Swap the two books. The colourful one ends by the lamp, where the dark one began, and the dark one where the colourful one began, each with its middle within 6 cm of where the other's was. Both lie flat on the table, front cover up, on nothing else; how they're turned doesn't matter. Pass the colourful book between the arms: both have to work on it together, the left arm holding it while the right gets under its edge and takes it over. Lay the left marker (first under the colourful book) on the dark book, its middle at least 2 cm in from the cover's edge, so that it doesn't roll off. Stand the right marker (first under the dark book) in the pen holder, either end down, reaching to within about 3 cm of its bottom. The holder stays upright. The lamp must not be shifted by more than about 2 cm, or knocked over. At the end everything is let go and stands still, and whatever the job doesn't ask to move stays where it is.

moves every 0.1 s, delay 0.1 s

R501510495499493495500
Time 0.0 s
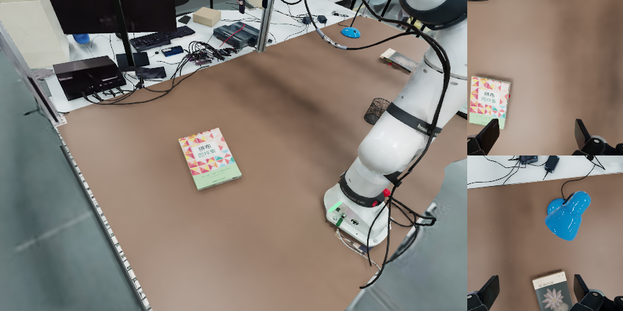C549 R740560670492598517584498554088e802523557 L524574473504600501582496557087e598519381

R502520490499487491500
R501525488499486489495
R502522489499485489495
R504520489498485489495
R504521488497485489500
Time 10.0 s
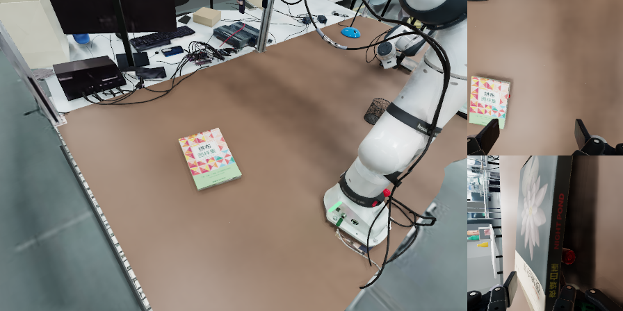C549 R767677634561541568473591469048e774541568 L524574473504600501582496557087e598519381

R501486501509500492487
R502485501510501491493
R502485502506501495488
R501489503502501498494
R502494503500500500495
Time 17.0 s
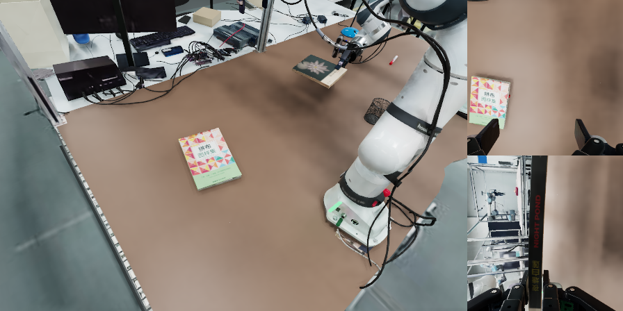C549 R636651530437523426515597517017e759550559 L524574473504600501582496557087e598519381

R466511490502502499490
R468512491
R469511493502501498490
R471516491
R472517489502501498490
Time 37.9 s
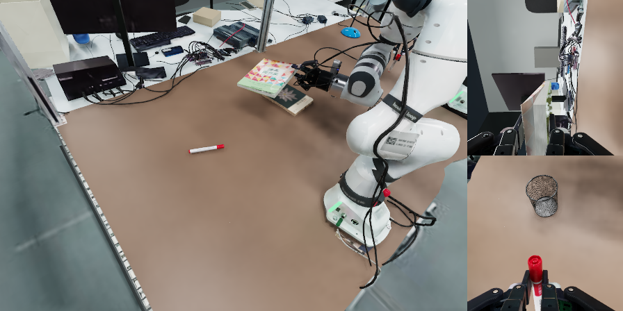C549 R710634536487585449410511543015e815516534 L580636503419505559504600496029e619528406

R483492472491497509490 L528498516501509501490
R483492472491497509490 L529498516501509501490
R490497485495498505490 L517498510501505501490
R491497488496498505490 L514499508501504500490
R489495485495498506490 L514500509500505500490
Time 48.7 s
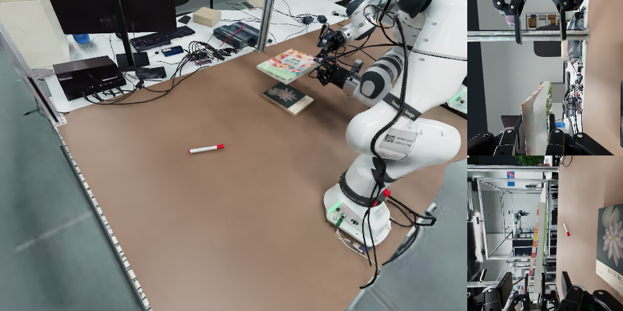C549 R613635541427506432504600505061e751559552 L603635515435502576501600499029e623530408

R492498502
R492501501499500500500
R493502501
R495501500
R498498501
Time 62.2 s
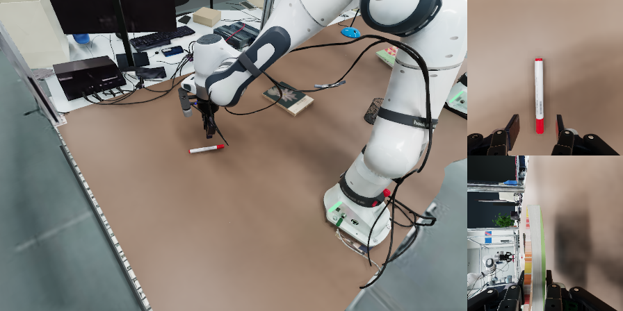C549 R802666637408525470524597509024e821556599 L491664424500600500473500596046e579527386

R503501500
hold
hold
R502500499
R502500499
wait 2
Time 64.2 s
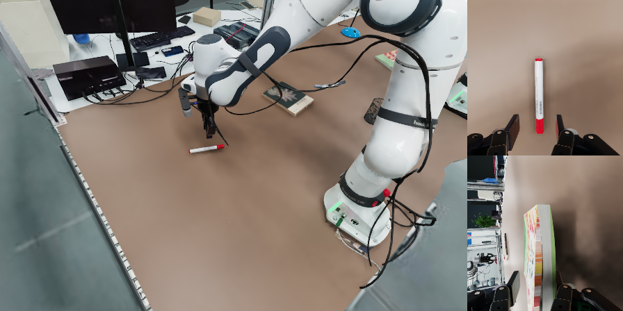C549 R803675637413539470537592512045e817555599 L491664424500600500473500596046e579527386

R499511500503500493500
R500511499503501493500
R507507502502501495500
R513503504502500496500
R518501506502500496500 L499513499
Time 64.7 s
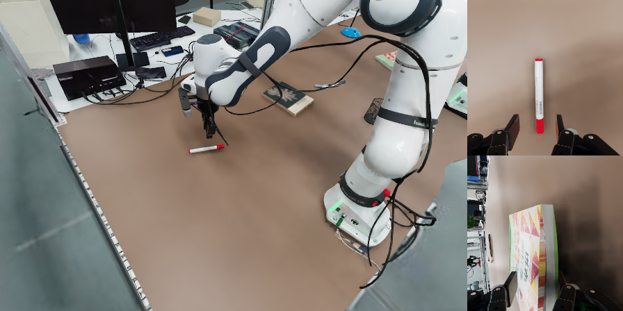C549 R805678637417548472546588515050e815553597 L491664424500600500473500596046e578528387

R518501506501500496500 L498526498
R516499505501500496500 L497536498
R516495506501500496500 L496533500
R516484505502500496500 L497528501
R515475504502500496500 L498528501
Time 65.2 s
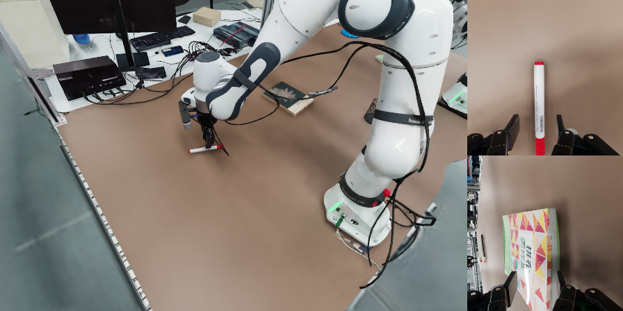C549 R813675640420553473551585517050e817550595 L490679423500600499473501596046e572533392

R514469504501500496500 L499523501
R513471503501500496500 L499516501
R507472501501500497519 L500504501
R502474500500500498519 L500500501
R499478499500500499516
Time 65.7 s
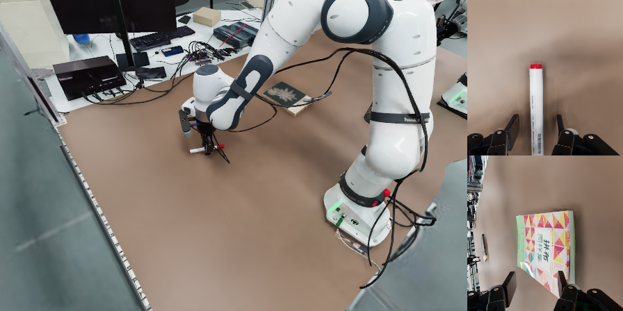C549 R818657642422557473554582518061e818541588 L490687423499600499473501596046e568537395

R501491499501500499507
R501494499501500499519 L501500501501500499460
R501492499500500499519 L501500501501500499460
R500489500500500498516 L501499500500500499460
R501491500501500498507 L501500500500500500466
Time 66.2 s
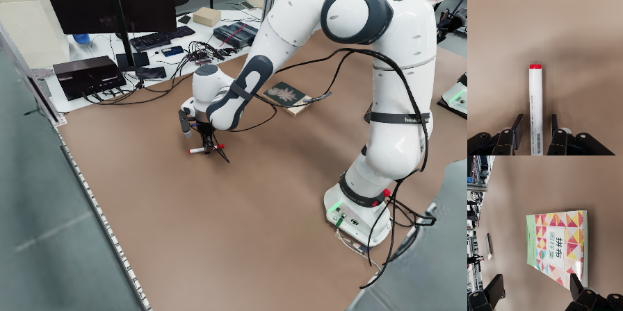C549 R818650642422557473554582518088e819537584 L490686423500600500473500596025e567537394

R501495500 L501500501500500500476
R501497500 L501498499500500500485
R501497500 L501499499500500500487
R500495500 L500498499500500500487
R500496500 L500499499500500500487
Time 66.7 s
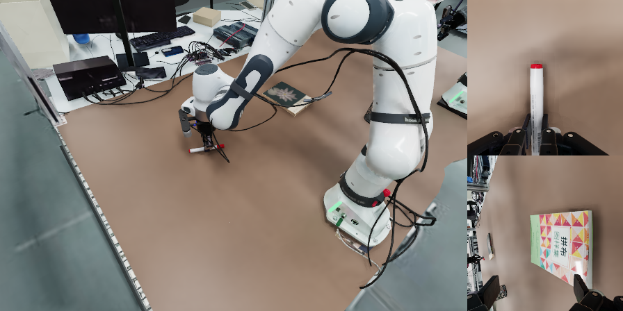C549 R818647642422557473554582518087e819535582 L490686423500600500473500596014e568537394

hold
R501502500
R501503500
R501503500
R501503500
R501503501
R500502501
hold
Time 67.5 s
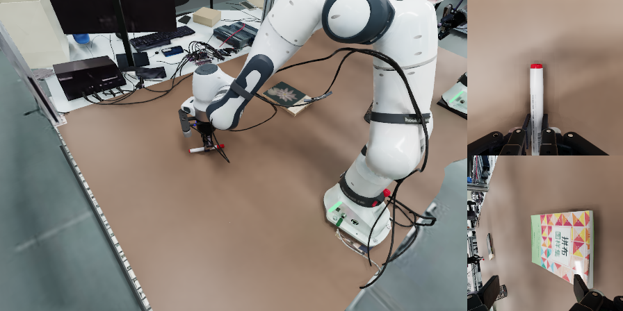C549 R818646642423558474555582519087e819534581 L490686423500600500473500596014e568537394

hold
hold
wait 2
L504487505
L508474510
L513467513
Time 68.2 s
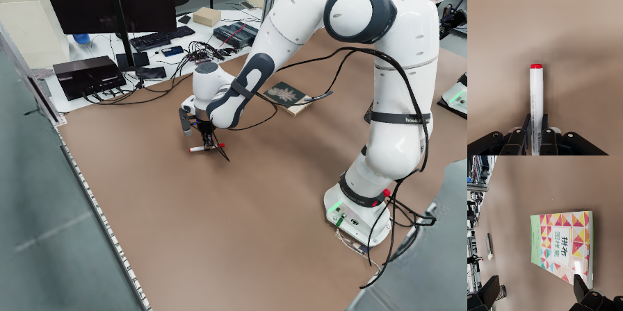C549 R818646642423558474555581519087e819534581 L491683424500600500473500596014e569536393

L513472512
L514483513499498500490
L517487517499497500490
L521493521499496500490
L523497521500496500490
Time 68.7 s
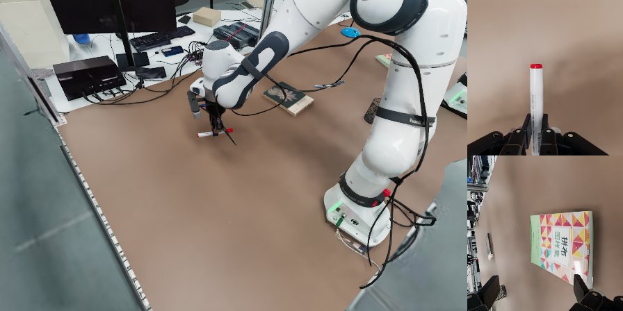C549 R818646642423558474555581519087e819534581 L499671433501600500470500595014e579529391

L523500521500496501490
L523500523500495501490
L524500524500495501490
L523500524500496500490
L523500523500496500490
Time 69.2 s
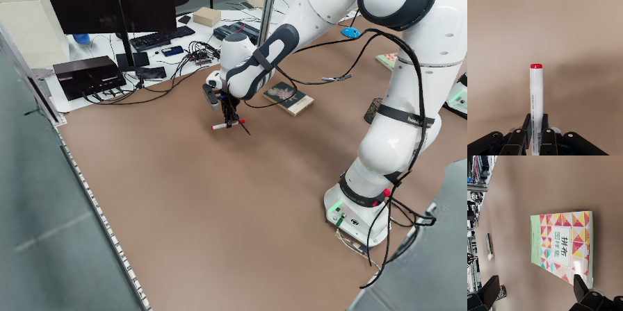C549 R818646642423558474555581519087e819534581 L513671446501600500462500593014e585527393

L523500523500495500490
L524500523500495501490
L523500523500496501490
L524500524500496501490
L523500524500495500490
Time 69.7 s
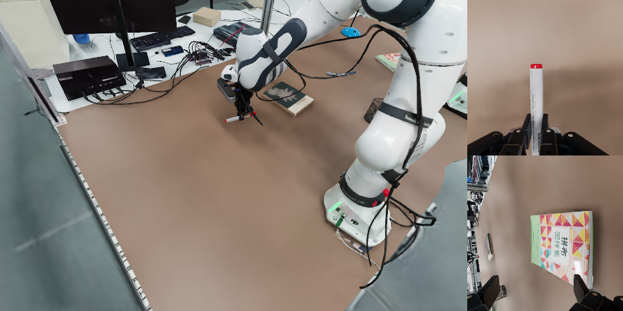C549 R818646642423558474555581519087e819534581 L525670457500600500456500590014e589526396

L523500524500495500490
L522500523500495500490
L523501524500496500490
L523501524499496500490
L523501524499495500490
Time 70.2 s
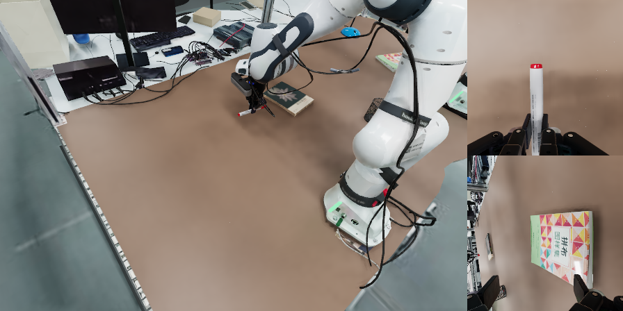C549 R818646642423558474555581519087e819534581 L539670470501600500448501585014e593527399

L523500525500495501490
L523501524500496501490
L523502524500496500490
L522502525500495500490
L522501525500495500490
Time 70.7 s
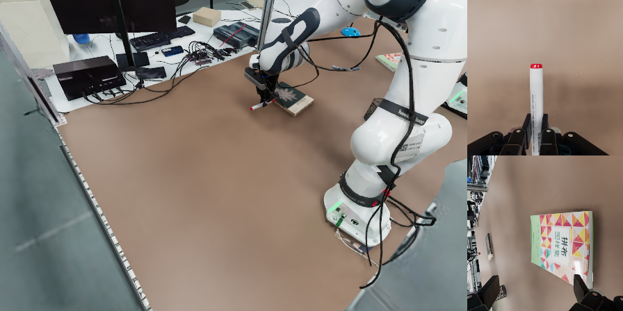C549 R818646642423558474555581519087e819534581 L552670482500600500441500580014e597528404

L524501525500496500490
L524501525500496500490
L523501525500495500490
L523501525499495500490
L523501525499495500490
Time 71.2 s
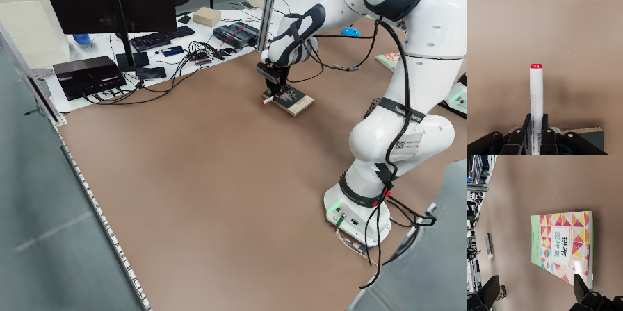C549 R818646642423558474555581519087e819534581 L565670494500600500434500575014e601531409

L523501525500495500490
L523501524500496500490
L524501524500496500490
L514501515
L512502513500497500490
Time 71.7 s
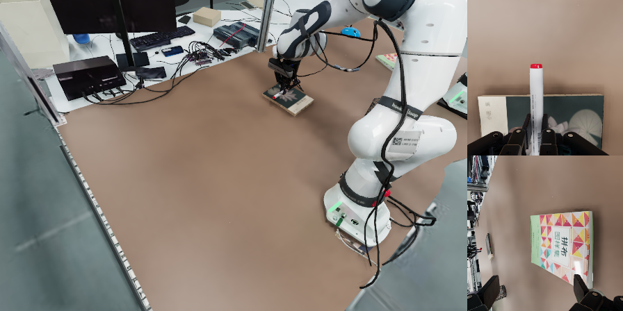C549 R818646642423558474555581519087e819534581 L577670506500600500430500571014e605534414

L511501513500497500490
L516501517500497500490
L511502511
L505502507
L504501507
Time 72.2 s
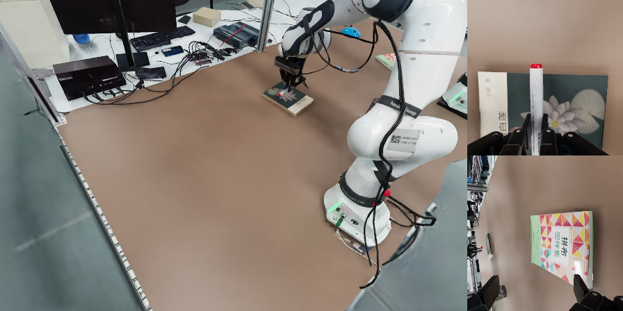C549 R818646642423558474555581519087e819534581 L582670510500600500427500568014e607536416

L509501509500498500490
L508501508
L506501507
L504501506
L506502507500498500490
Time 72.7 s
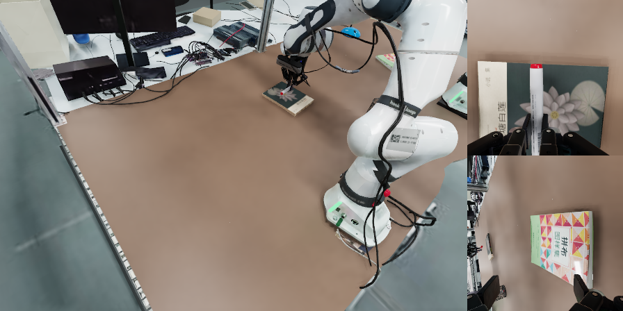C549 R818646642423558474555581519087e819534581 L585670514500600500426500567014e608537418

L506502507
L503501504
L501501502
hold
hold
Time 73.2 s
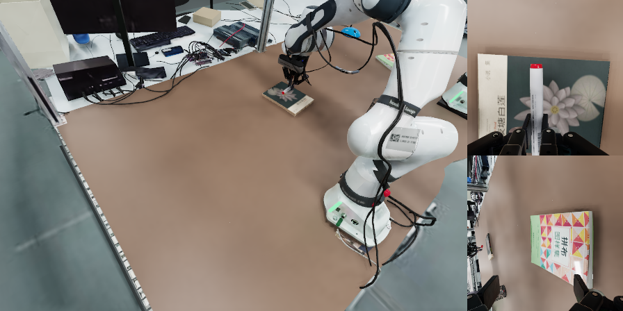C549 R818646642423558474555581519087e819534581 L586670515500600500425500566014e608538419

hold
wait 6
L497510497
L495520495
L494525495
L495521496
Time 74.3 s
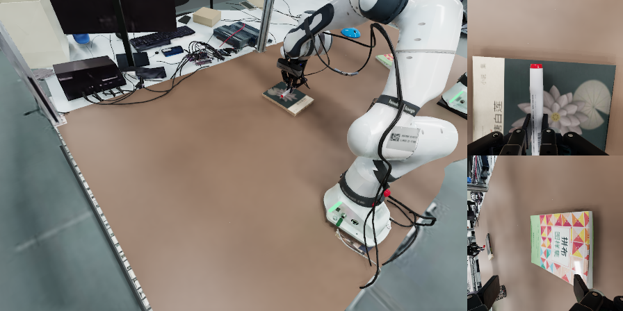C549 R818646642423558474555581519087e819534581 L585677514500600499424500566014e608540421

L499513498
L500510499
L500505500
hold
L499499500500500500525
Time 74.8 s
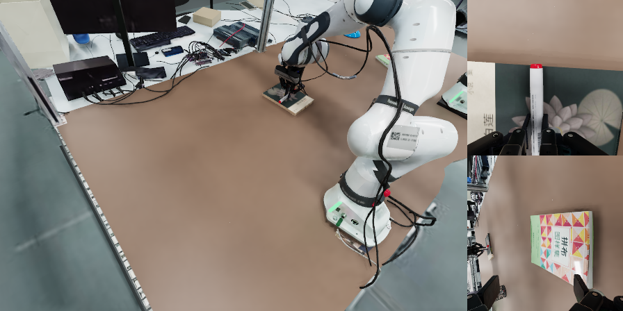C549 R818646642423558474555581519087e819534581 L584682513500600499425500566014e607542423

L500499500500500500525
L500500500500500500525
L500500500500500500516
L500500500500500500507
hold
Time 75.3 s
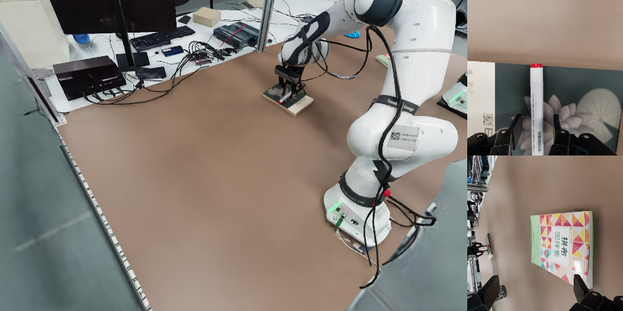C549 R818646642423558474555581519087e819534581 L584682513500600500425500566039e607542423

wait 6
L501487501
L502474502
L509477510500500500511
L516491517499500500511
L521505525499500500520
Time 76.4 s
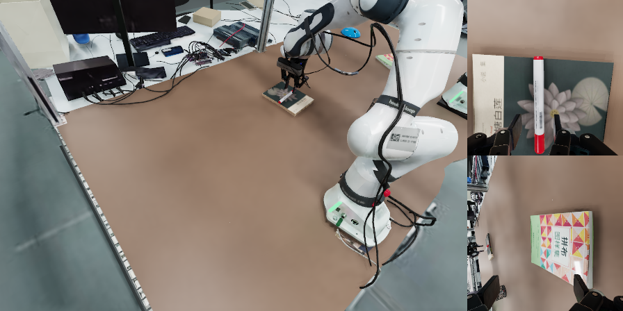C549 R818646642423558474555581519087e819534581 L588673517500600500425500566049e608540421

L522505527500500500512
L520501527500500500522
L520502524500499500514
L512502516499499501511
L510502513500500501516
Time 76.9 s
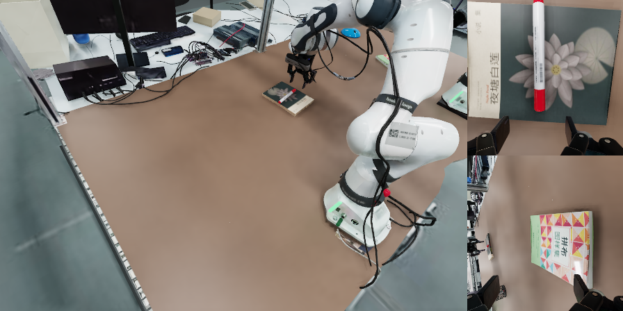C549 R818646642423558474555581519087e819534581 L599675529500600500425501566073e612547427

L508501513500500500511
L511502515500500500510
L510503512
L506505508
L503507504
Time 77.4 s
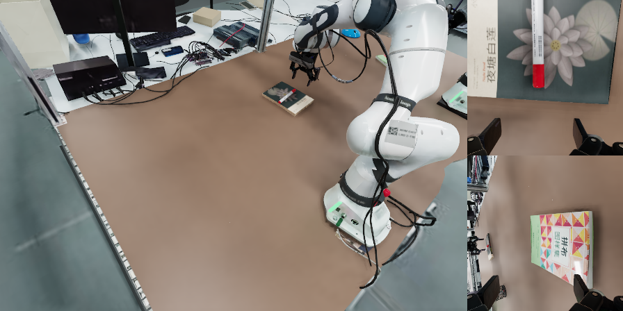C549 R818646642423558474555581519087e819534581 L603675534500600500425500566084e614551430

L502509504
L503508505
L503507505
L503507504
L503506503
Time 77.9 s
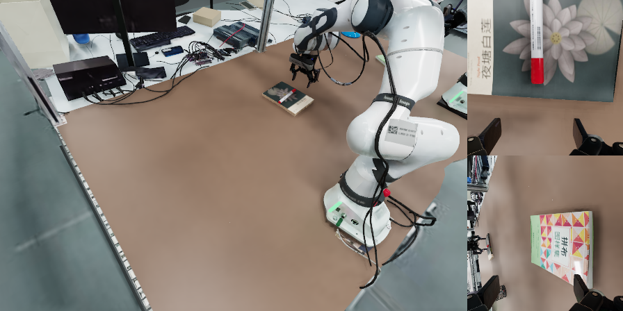C549 R818646642423558474555581519087e819534581 L604679536500600499425501566084e614554432

L502503502
L501501502
hold
hold
hold
hold
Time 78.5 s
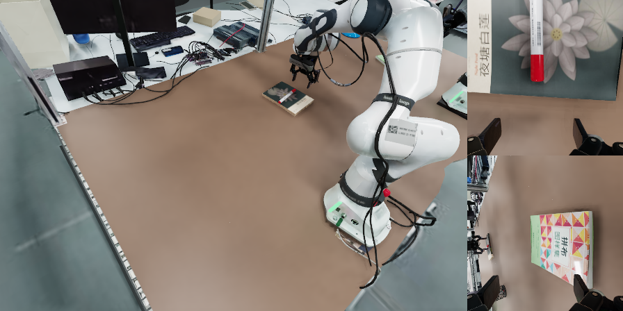C549 R818646642423558474555581519087e819534581 L605680536500600499425501566084e614555433

hold
hold
hold
L500514500
L501528499
L498526496
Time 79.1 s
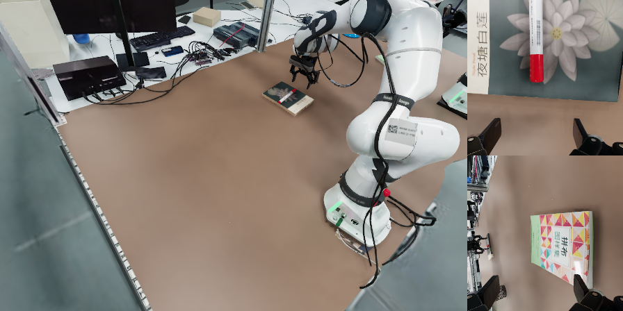C549 R818646642423558474555581519087e819534581 L604685536500600499425501566084e614556433

L494511492
L490496488
L488497485
L487501483
L484501478
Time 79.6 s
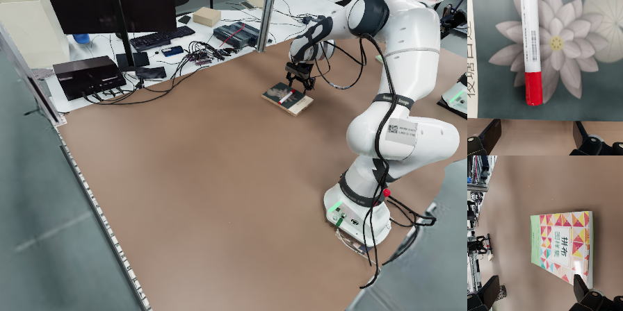C549 R818646642423558474555581519087e819534581 L600688531500600500424500566084e613555433

L480499474
L478499471
L478500471
L478499471
L479499472
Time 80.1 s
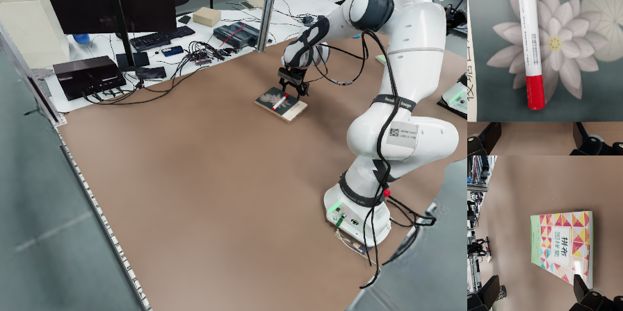C549 R818646642423558474555581519087e819534581 L588688518500600500424500565084e609548428

L479499472
L479500471
L478499471
L478499471
L479499472
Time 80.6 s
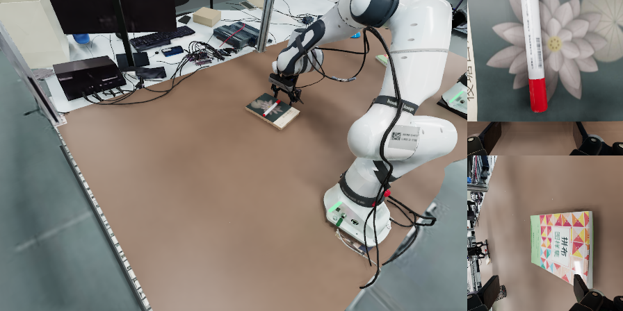C549 R818646642423558474555581519087e819534581 L576688504500600500424500565084e604542423

L479500472
L479500472
L479499471
L479499471
L479499472
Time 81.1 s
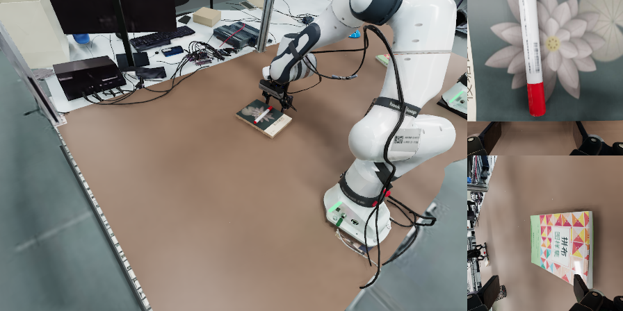C549 R818646642423558474555581519087e819534581 L566688492500600500424500565084e600538418

L479500472
L479500472
L479499472
L479499472
L479499472
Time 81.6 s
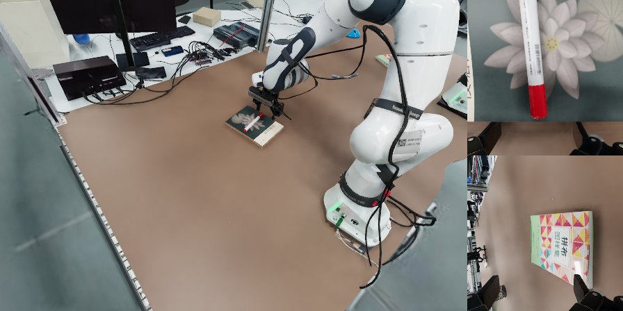C549 R818646642423558474555581519087e819534581 L554688478500600500424500565084e595535413

L479500472
L480500473
L480500473
L479499472
L479499472
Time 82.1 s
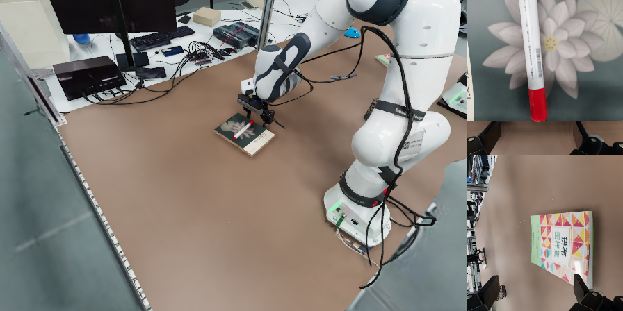C549 R818646642423558474555581519087e819534581 L540688463500600500424500565084e590533408

L479499472
L480500473
L480499473
L480499473
L479499473
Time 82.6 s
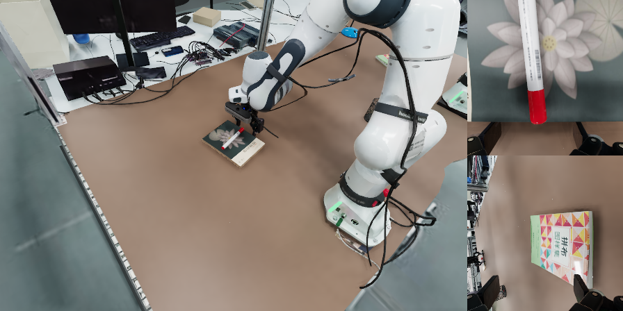C549 R818646642423558474555581519087e819534581 L530688451500600500424500565084e585532404

L479500473
L479500473
L480500473
L480500473
L480500474
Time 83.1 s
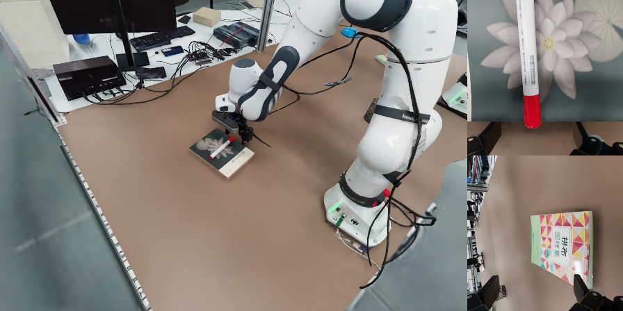C549 R818646642423558474555581519087e819534581 L517688436500600500424500565084e580532399

L480500475
L484500481
L489501486
L496501494
L499501498
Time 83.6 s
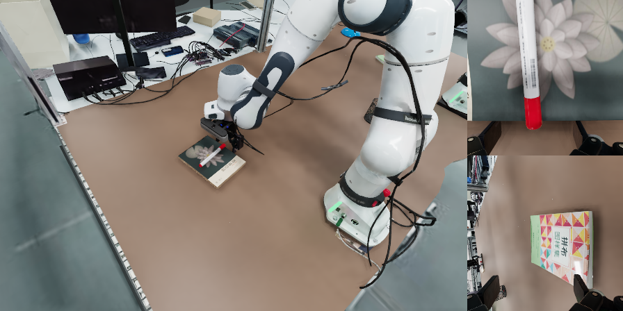C549 R818646642423558474555581519087e819534581 L509688427500600500424500565084e577532396

L503495503
L506490507
L507479506
L506472502
L503466497
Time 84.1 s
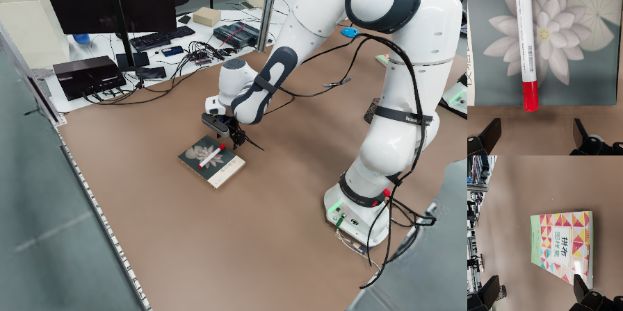C549 R818646642423558474555581519087e819534581 L511680430500600500424500566084e581529393

L501464496
L499463495
L498463492
L496463490
L495463490
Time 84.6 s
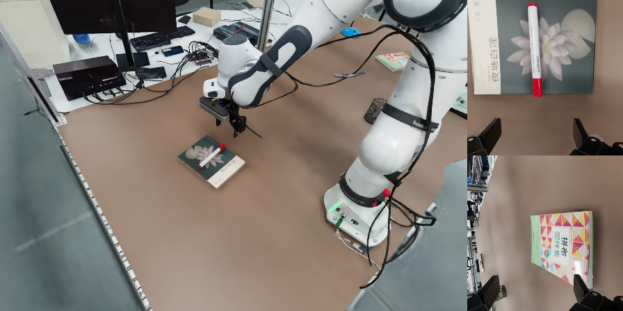C549 R818646642423558474555581519087e819534581 L509663427500600500424500566084e589522383

L494463490
L494462489
L497478492
L501494496
L502505500
